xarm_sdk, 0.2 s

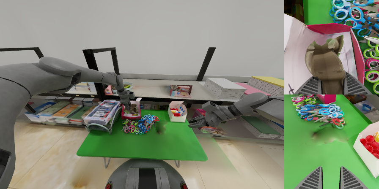R 421 -329 159, 29 50 -82, 86 -50 0, 33. L 649 154 105, 15 -19 -97, -98 12 -17, 42. Base. Camera 42 25 658, 84 1 -54, 0 -100 0
right.set_servo_cartesian([421.0, -329.3, 159.3, -180.0, -35.1, 59.7])
right.set_gripper_position(236)
left.set_servo_cartesian([648.9, 154.4, 105.1, -169.8, -9.8, -98.6])
left.set_gripper_position(296)
base.move(0.0, 0.0, 0.0)

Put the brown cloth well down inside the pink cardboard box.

right.set_servo_cartesian([421.0, -329.3, 159.5, -180.0, -35.1, 59.7])
right.set_gripper_position(242)
left.set_servo_cartesian([649.0, 154.4, 81.4, -169.9, -9.8, -98.6])
left.set_gripper_position(0)
